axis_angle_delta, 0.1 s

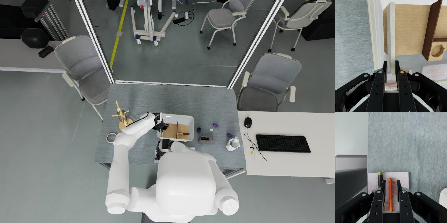R 303 81 69, 0 28 -96, 100 -1 0, 23. L 456 57 126, -6 -16 -99, -8 -98 16, 17. Camera -19 35 1291, 48 -2 -88, 0 -100 2

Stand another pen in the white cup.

right position: 0.0 0.0 0.0; rotation: -0.97 0.13 -0.21 0.1; gripper: 2.4
left position: 0.1 -0.2 0.2; rotation: 0.75 -0.09 -0.65 0.5; gripper: 2.3
